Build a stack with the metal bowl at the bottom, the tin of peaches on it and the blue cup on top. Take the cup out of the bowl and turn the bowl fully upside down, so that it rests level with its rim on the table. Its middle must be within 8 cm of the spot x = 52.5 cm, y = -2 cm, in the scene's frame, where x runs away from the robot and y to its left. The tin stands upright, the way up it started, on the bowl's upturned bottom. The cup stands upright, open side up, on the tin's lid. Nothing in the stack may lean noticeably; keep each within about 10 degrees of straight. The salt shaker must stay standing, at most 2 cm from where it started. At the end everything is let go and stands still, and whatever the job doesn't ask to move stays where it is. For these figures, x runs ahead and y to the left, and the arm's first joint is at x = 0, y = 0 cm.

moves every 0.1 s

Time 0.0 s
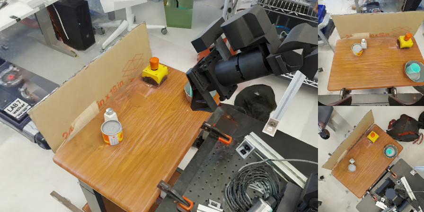C547 R526612359441569542557499582074

R503508513
R506515525
R508521526
R511533525496497494500
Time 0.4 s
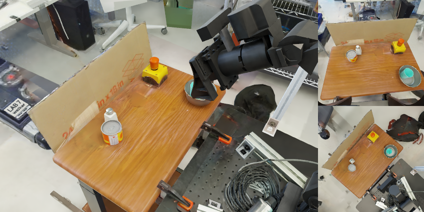C547 R527609367439563547560499580074

R512541525493496492500
R514544530493496492500
R510536519494495494500
R510533518495494495500
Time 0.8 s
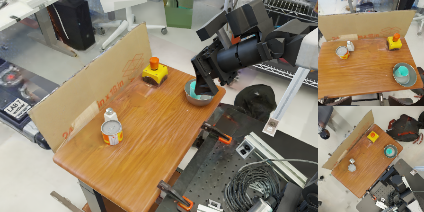C547 R531617378442568545560498580074

R510532521495494496500
R513537529495496495500
R510531520495496496500
R508527521496496497495
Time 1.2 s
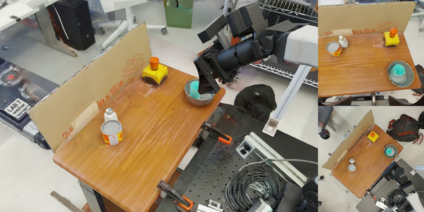C547 R535625387444571542558499581072

R508524525497495498495
R511527533497496497500
R508522524497496498500
R507521524498496498500
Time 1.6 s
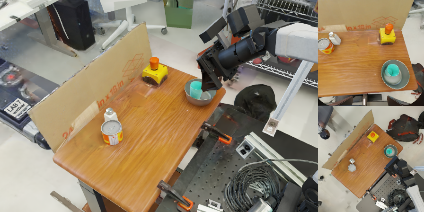C547 R539631396445574539557500582069

R506521528498496498500
R509525535498497498500
R508523525497497498500
R508524524497497498500
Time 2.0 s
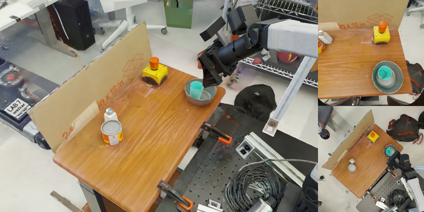C547 R541636405446575538557500582069

R506523525498497499500
R507525526497497498500
R507527523496498498500
R504521514497497498500
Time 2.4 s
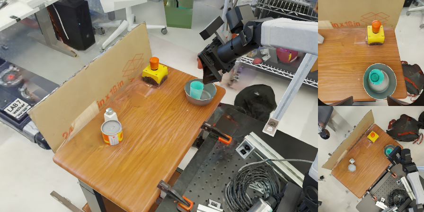C547 R543641414446575537556499583069

R502519509497498499500
R501518508497498499500
R501520509497498499500
R502521508496499499500
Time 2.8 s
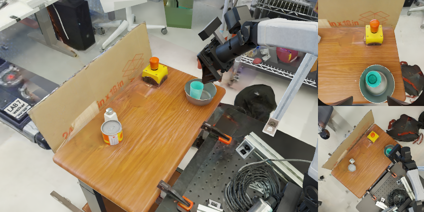C547 R543643417446576536554499584069

R502520506496499499500
R501518506497499499500
R501517506497499499500
R501517506497499499500
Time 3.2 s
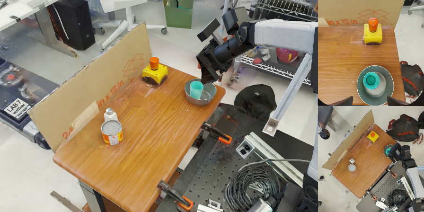C547 R543645419446576535554499584069

R502516505497499499500
R502515502497500499500
R502514500497500499500
R502513500497500499500
R502513500497500499500
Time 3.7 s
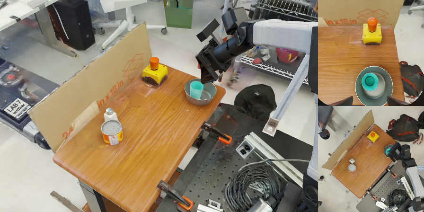C547 R543646420446576535554499584069

R502513500497500499500
R502512499
R502507499
R501503499
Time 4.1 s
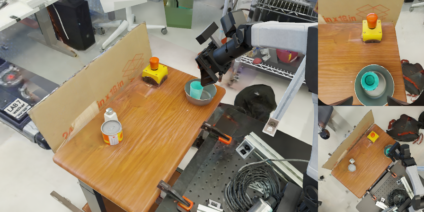C547 R543649420447578534554500584069

hold
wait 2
R496513503499500500492
R492523506500500500492
R492523504
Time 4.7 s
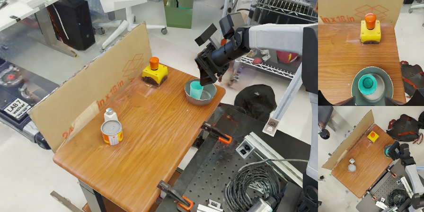C547 R542651423446577535554500584059

R492523501
R491520501
R490521501
R489520499
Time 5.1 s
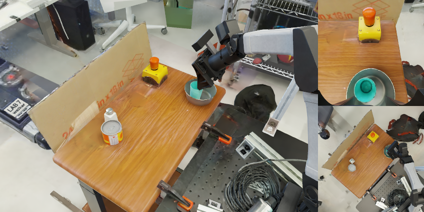C547 R541659425446577534553500585060

R491513499
R491508501
R491506502
R491507502
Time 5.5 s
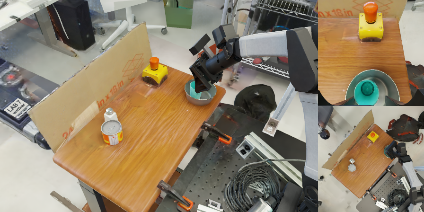C547 R539662425446578533553501585060

R490506503
R490505503
R491504504
R493502502
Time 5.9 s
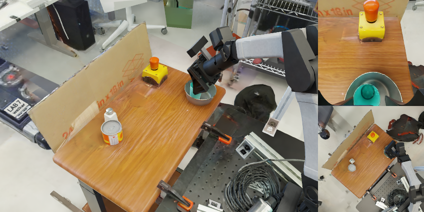C547 R538665425446578533553501585060

R494500502
R495498501
R495498501
R495499501
R495499501
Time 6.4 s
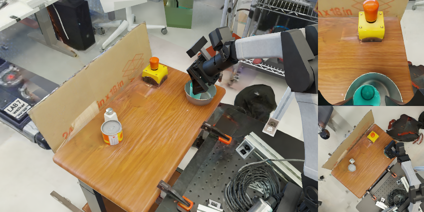C547 R537665426446578533553501585060

R495499501
R497499501
hold
hold
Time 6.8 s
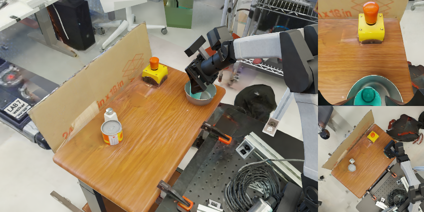C547 R536664426447578534554500584060

hold
hold
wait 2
R500500500500499500477
R500500500500499500477
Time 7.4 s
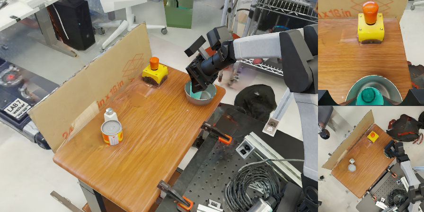C547 R536664426447578534554500584047

R500500499499499500489
R501501499499499500492
R501500499500499500492
R501501499500499500492
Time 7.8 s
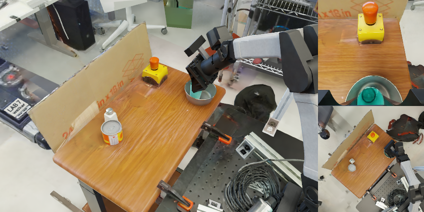C547 R536664426447578534554500584045

R501482498
R501463498
R499440498502501501490
R496419501506501503490
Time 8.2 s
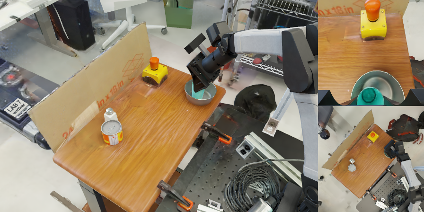C547 R537660423450582528554505584045

R496429503508501504490
R493445492509503504490
R493467473506505503490
R494483456502506501490
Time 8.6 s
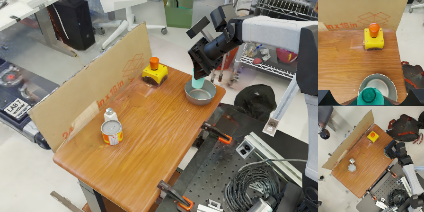C547 R535645420447578534555501583045

R497491461500506500490
R497496464500507500490
R497499464501509500490
R495503456500509500490
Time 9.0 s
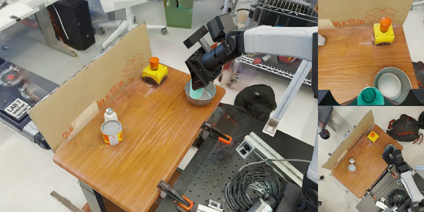C547 R533647408449578536558501581045

R495500464500508500490
R494503467501508500490
R493508469502509501490
R491513463501510500490
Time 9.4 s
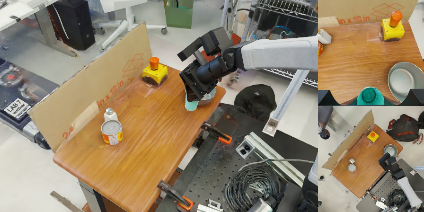C547 R529650400450578539561500579045

R494510469499509500490
R494512475500509500490
R494512483502509501490
R495514483501509500490
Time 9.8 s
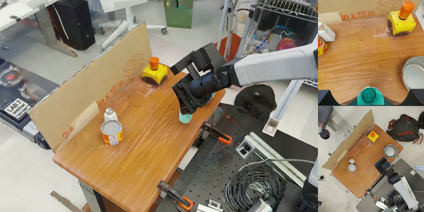C547 R524656391452578541565500576045

R496514482500508500490
R499513486500507500490
R502515489499506499490
R505516491499505499490
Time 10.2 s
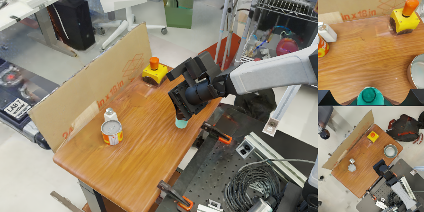C547 R520658388453576544568500573045

R505517493499504499490
R506519491498504498490
R505519491498503498490
R505518491498503498490
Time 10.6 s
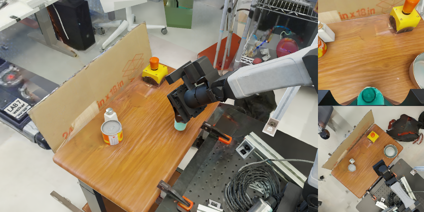C547 R520662388454576545569500572045

R505517492498503498490
R506514492498503498490
R506511492498502498490
R506508493
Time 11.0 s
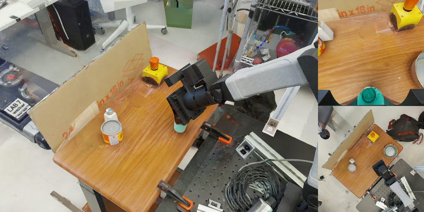C547 R520663387454577545570500571045

R506508493
R506508493
R506508493
R505506494
R503503497
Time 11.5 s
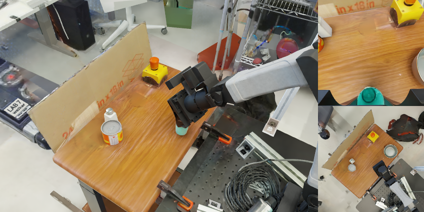C547 R521665386456578544571500571045

R501501499
R501501498
R501501498
R502501498
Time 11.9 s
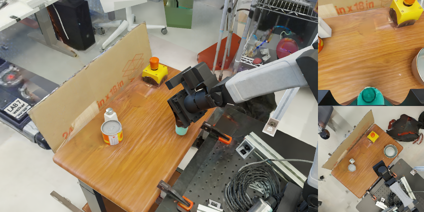C547 R521665386456578545571500570045

R501500498
R502500498
R501500499500500500521
R502500499500500500521
R501500499500500500516
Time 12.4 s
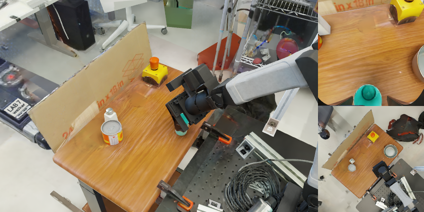C547 R522667385457579544571500570067

R498496502
R497495503
R497495503
R497495503
R502477499
R508459494
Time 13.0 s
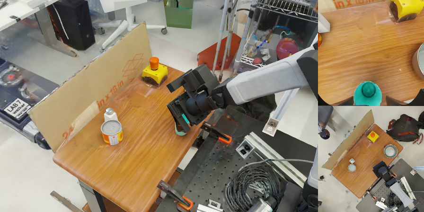C547 R523667384458580543571500570064

R516444506500502503500
R521438523500504506500
R521454539498506506490
R521472544497506505490
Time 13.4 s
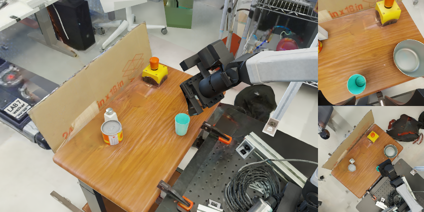C547 R531652387460581542576503565058

R518485542495504504500
R511497529495501502505
R512504528494500502492
R514504532493501502495
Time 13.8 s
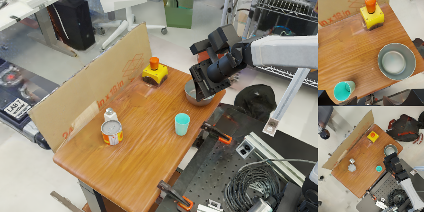C547 R538648398461583540580509559048

R516503540493503502500
R513502533496502502500
R512503532496501502492
R514505533494502502494
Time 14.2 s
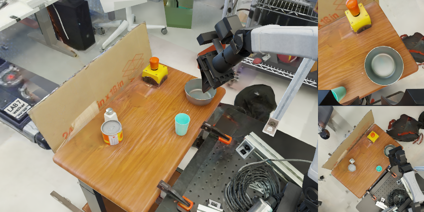C547 R543649408463585537584514553041

R516507541494503502500
R515507533496503502500
R515508533496502502493
R514508532494502502494
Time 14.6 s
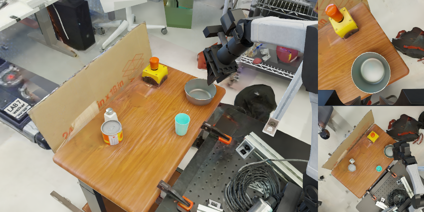C547 R548650419464587533587518547035

R513509535495502502500
R515510531496503502500
R510508521497501501500
R507509517498500501500
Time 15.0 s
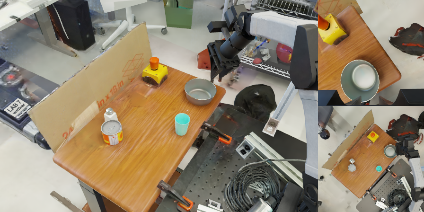C547 R552652427465589530588521542035

R505510516498500501500
R506513515497500501500
R507514513497501501500
R507513512
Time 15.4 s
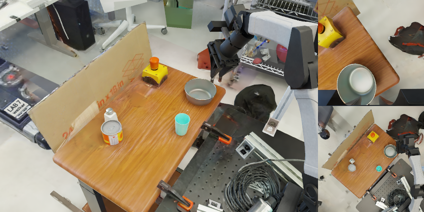C547 R553654430465589529589522540035

R506511511498500501500
R506510511498500501500
R506510511497501501500
R506510509
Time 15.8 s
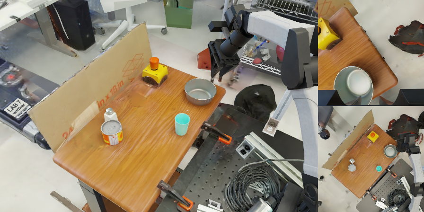C547 R554655432465589528589523539035

R505509507
R504508505
R503507504
R503507504
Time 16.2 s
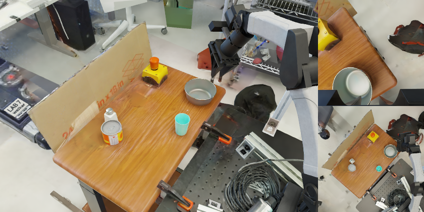C547 R554656433465590528589523538035

R503507504
R503506503
R502504501
hold
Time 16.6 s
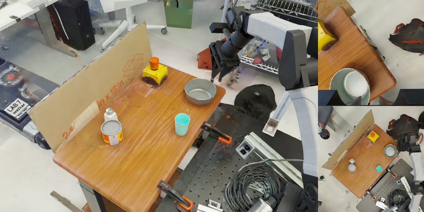C547 R555658434465590527590524537035

hold
hold
R498510498
R496519496
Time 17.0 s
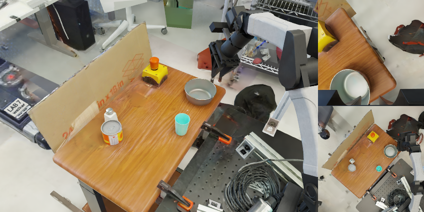C547 R555658435464589528589524538035

R495526491
R497526485497500499500
R497520488
R496514490
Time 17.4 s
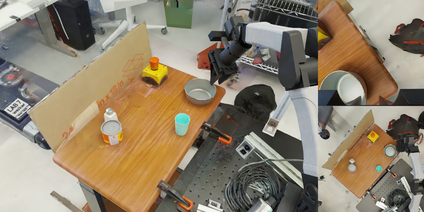C547 R555666434464589528589524538035

R495510491
R494509491
R494509490
R494510490
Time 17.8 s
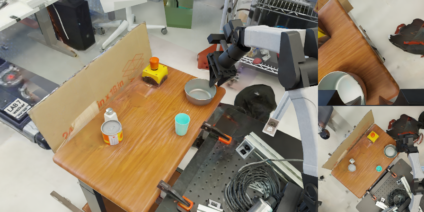C547 R555669434464589528589524539035

R494510491
R495508491
R496506491
R497506491
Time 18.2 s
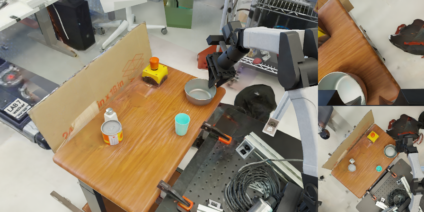C547 R554670433464589528589524539035

R497505491
R497505492
R497505492
R497503493
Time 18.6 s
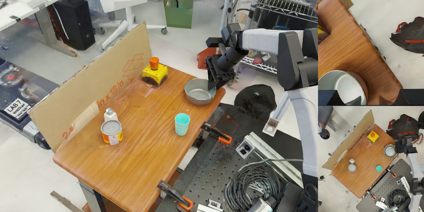C547 R553671432464589527589524538035

R499499497
R500497500
R501495502
R501495502
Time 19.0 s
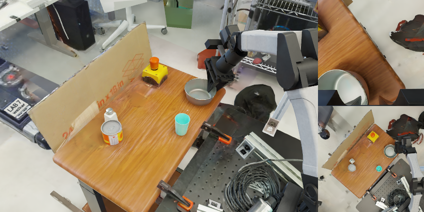C547 R553672431465590526589524538035

R501495501
R500495501
R500494502
R500494502
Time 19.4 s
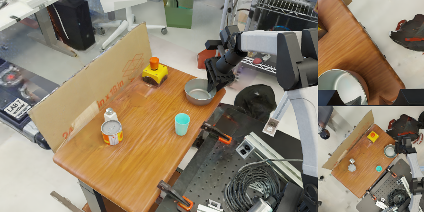C547 R553672431465590526590524537035

R500494502
R500495502
R500497501
hold
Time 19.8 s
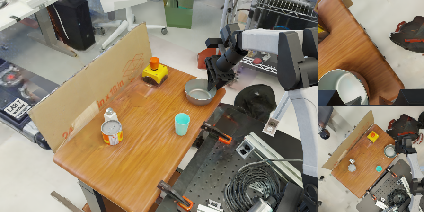C547 R553671431465590527590524538035

hold
hold
R500501500500499500465
R500500500500499500465
R500500500500500500480
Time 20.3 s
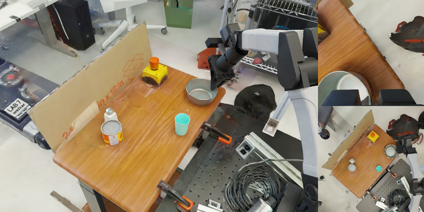C547 R553671431465589527589524538005

hold
hold
hold
R498489499504498498496
R494478498508496495496
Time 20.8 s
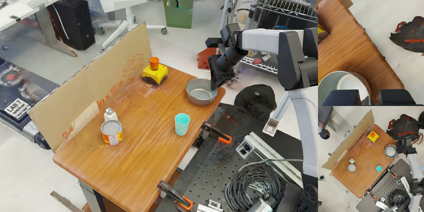C547 R553671431465590528590524538005

R488470496514493492496
R482466496519490489496
R480470492520489487496
R482478490519490486496
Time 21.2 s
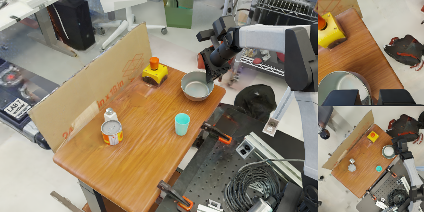C547 R547660430469586541587508548005

R484485489518491485496
R485488488518491484496
R484488488519491483496
R483486489520491483496
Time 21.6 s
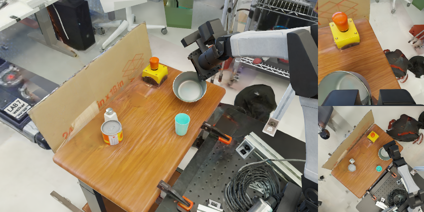C547 R538654426474578558580483558005

R483486489520491483496
R484487489520492483496
R485488489520492483496
R485489489520492483496
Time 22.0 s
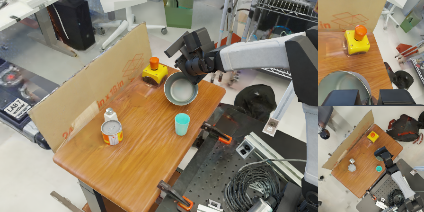C547 R530650423476567570571462560005

R484490489520492483496
R483490488520492482496
R483491487520493482496
R483492487520493482496
